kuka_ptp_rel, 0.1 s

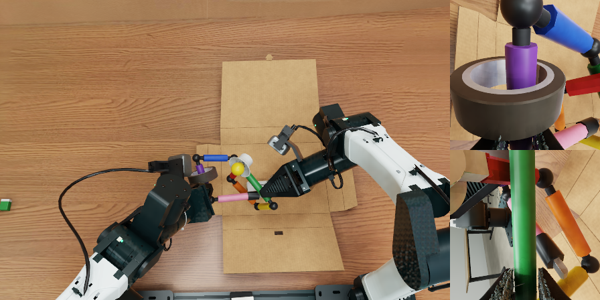R joints 13 99 60 -65 -65 -30, 217 -51 138, -29 86 -41, 35 -31 -89, 13. L joints -37 52 30 -20 1 -46, 225 76 135, 57 -46 -68, -4 -84 54, 14. Camera 20 33 895, 36 0 -93, -3 -100 -1

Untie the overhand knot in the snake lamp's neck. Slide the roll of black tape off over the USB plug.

R: PTP_REL {A1 -0.02, A2 0.34, A3 -0.02, A4 -0.36, A5 -0.15, A6 -1.28}
R: GRIP(0.0)
L: PTP_REL {A1 2.51, A2 0.62, A3 1.06, A4 -1.98, A5 3.17, A6 4.32}
L: GRIP(0.0)
